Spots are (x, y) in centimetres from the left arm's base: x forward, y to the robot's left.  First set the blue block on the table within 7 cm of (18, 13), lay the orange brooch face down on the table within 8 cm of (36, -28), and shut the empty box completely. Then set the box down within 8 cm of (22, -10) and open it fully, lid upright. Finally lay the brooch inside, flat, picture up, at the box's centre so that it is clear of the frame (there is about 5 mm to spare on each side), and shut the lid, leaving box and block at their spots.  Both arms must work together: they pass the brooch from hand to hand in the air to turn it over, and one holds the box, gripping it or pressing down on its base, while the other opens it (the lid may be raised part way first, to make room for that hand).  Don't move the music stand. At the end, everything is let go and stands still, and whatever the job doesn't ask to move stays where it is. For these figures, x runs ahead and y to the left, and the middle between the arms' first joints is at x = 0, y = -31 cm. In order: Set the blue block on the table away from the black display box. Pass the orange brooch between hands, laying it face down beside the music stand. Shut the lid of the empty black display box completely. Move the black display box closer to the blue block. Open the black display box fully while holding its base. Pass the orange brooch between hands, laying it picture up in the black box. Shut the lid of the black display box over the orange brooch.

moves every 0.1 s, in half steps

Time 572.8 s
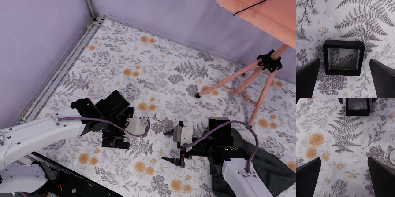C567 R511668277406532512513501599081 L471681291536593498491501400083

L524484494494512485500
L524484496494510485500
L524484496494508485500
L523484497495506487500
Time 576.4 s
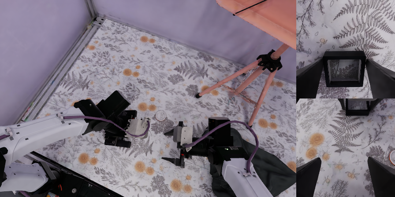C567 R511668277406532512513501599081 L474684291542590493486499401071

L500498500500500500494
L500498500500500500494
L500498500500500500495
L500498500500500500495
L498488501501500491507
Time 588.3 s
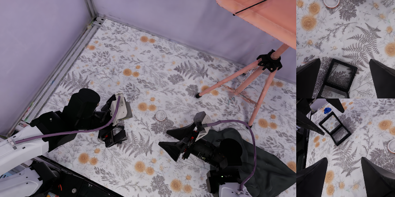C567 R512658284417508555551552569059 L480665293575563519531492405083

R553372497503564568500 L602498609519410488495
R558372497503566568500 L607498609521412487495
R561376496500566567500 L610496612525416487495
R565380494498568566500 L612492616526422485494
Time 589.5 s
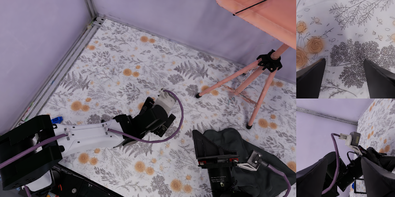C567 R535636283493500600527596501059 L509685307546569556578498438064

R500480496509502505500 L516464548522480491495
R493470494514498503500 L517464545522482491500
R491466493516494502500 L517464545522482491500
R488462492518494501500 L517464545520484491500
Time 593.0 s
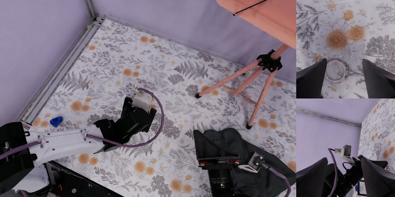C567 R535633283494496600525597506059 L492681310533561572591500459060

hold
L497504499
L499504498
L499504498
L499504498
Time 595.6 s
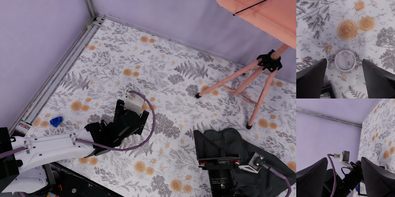C567 R535632282494495600525597506059 L486681308531562572592500460060

hold
hold
hold
hold
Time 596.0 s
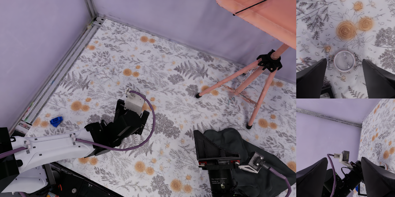C567 R535632282494495600525597506059 L486681308532562572591500459060

hold
L500514500
L502526499
L500538500
L499548498
L499540498
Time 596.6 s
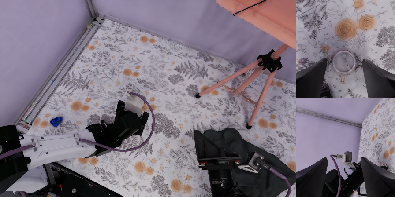C567 R535632282494495600525597506059 L486684308532561572591499459060

L500524500
L503512501
L503508501
L499512498
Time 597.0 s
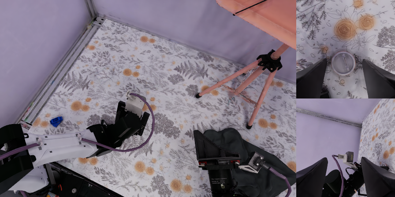C567 R535632282494495600525597506059 L487685308533561572591499459060

L497514497
L497512497
L497510497
L497506499
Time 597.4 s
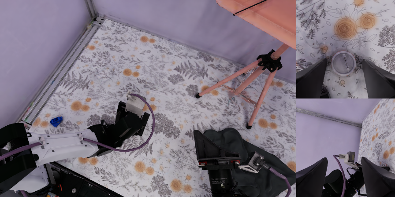C567 R535632282494495600525597506059 L487686308533561572591499459060

L497504499
L497504499
L497504499
L497504499
L497504499
L497504497
L497504497
L497504497
L497502499
L497502499501500502473
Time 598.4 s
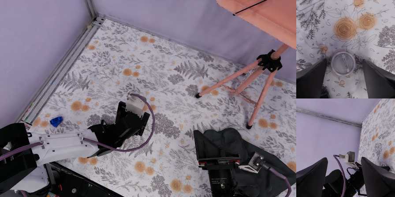C567 R535632282494495600525597506059 L487686308533561572591499459057

L497502499501500502473
L497502497501500502480
L495502498501500502492
L496502500501500502492
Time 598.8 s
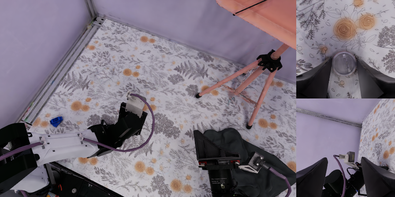C567 R535632282494495600525597506059 L487686308533561572591499459042

L494502500501500502492
R497500503 L496478500
R493502505 L495452498
R487502510 L497412497494498500490
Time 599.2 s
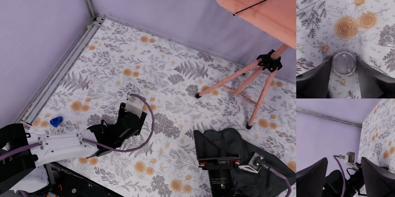C567 R535632282494495600525597506059 L486686308533561572591499459042

R480504515 L502372499490494498490
R470504521 L521364504473484481490
R469498528 L529378503452474468490
R467488536505504502500 L522420491429466465490
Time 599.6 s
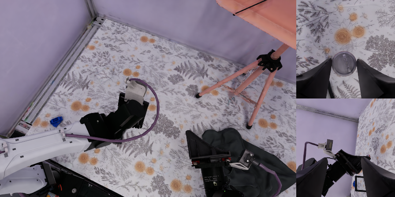C567 R530638283491500600525597502059 L489668310531567567594491466042

R466476543510506502500 L512450477414462465490
R465468545512506503500 L516464467406462464490
R465470545512506503500 L521466458402462463490
R466472543512508503500 L525458457401462461490
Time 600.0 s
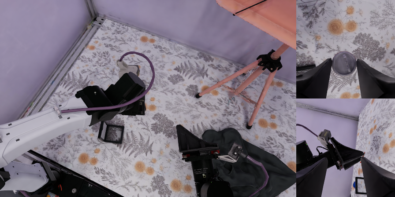C567 R524639288490500600525597502059 L490663310530585544595470492042

R466472543512508503500 L530448457402460459490
R466472543512508503500 L532440458404458458490
R468472542512508502500 L535434459406458457490
R470474541510506502500 L536430461405458455490
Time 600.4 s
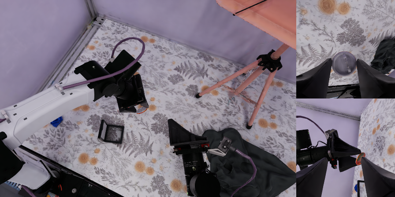C567 R518639292491499600525597503059 L493658308538591515587460527042

R471476538510506502500 L536426463405458455490
R472480536509506501500 L537420465404458454490
R473482533509506501500 L541416468404458454490
R476482530507506501500 L541414469410462456490
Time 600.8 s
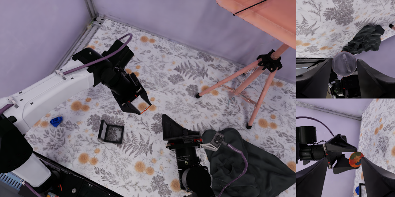C567 R514640296491498600525597504059 L496653306551585489572464560042

R479480528507506501500 L539412475417464457490
R482478525507506501500 L535418481432470463490
R484480524507504501500 L529424486447476468490
R487482521506504500500 L521438489463486474490
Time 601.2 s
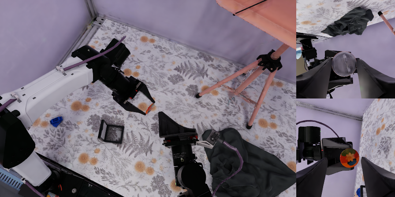C567 R512640298491498600524597504059 L499647304563574475558476577042

R489484520506504500500 L514450492474490480490
R490482517506504500500 L511458495482494484490
R491482515506504500500 L507462497487496486490
R493482514506504500500 L507464497489498485490
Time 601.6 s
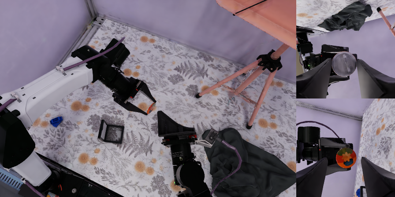C567 R511640298492498600525597504059 L500645304565571473556479580042

R493482514506504500500 L507466497490498487490
R493480514507504501500 L506468498490498487490
R495484513506502500500 L506472498493498490490
R499490507 L506478498497500493490
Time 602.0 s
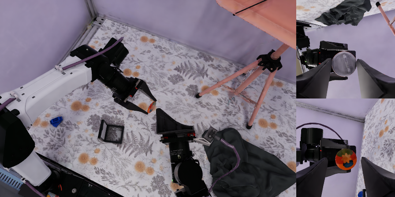C567 R510638300493495600524597507059 L500643304568567471554480582042

R502496504 L504484498
L503488501
L501490502
L501492502
